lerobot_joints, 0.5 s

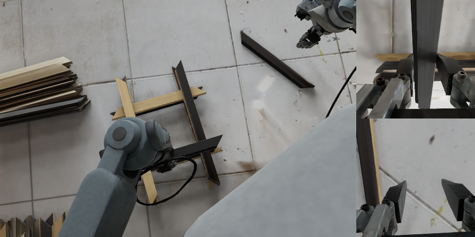R joints -14 19 -80 72 83 -17 -7, 307 -527 53, 17 4 -98, 23 -97 0, 45. L joints 46 -68 30 -97 -136 -35 -74, 257 -41 112, -8 -24 -97, 94 -34 0, 26. Camera 113 50 1188, 19 -14 -97, -60 -80 0
{"right_j1.pos": -14.0, "right_j2.pos": 19.1, "right_j3.pos": -80.4, "right_j4.pos": 72.4, "right_j5.pos": 83.2, "right_j6.pos": -17.0, "right_j7.pos": -7.1, "right_grip.pos": 45, "left_j1.pos": 45.6, "left_j2.pos": -68.2, "left_j3.pos": 30.5, "left_j4.pos": -96.8, "left_j5.pos": -135.8, "left_j6.pos": -35.5, "left_j7.pos": -73.8, "left_grip.pos": 26}

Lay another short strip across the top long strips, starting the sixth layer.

{"right_j1.pos": -12.8, "right_j2.pos": 17.9, "right_j3.pos": -79.9, "right_j4.pos": 77.9, "right_j5.pos": 84.0, "right_j6.pos": -19.2, "right_j7.pos": -2.9, "right_grip.pos": 45, "left_j1.pos": 46.1, "left_j2.pos": -68.7, "left_j3.pos": 30.5, "left_j4.pos": -94.8, "left_j5.pos": -136.0, "left_j6.pos": -34.3, "left_j7.pos": -72.1, "left_grip.pos": 0}
